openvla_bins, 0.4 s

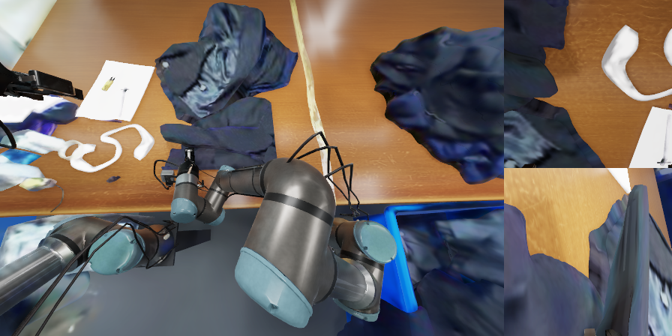R -262 -77 707, -18 -70 69, 19 -71 -67, 10. L -456 -174 392, -3 -15 99, -100 3 -3, 88. Camera 744, 3 -34 -94

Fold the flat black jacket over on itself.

127 129 131 128 130 127 1 128 128 128 128 128 128 255
